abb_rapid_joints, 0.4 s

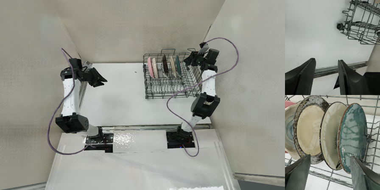R joints -21 101 100 -21 -39 -2, 499 -380 322, 89 34 -30, 28 -93 -22, 55. L joints 8 84 96 -69 32 -30, 318 245 298, 53 -46 -71, 27 -70 66, 32. Camera -182 2 952, 51 -3 -86, -3 -100 2
T_ROB_R: MoveAbsJ [-20.9,100.5,99.6,-21.2,-39.3,-1.7], vmax, fine, tool0;
T_ROB_R: g_MoveTo 54.6;
T_ROB_L: MoveAbsJ [7.7,83.7,95.8,-69.3,32.0,-29.8], vmax, fine, tool0;
T_ROB_L: g_MoveTo 32.3;

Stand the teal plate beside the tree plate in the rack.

Stop;
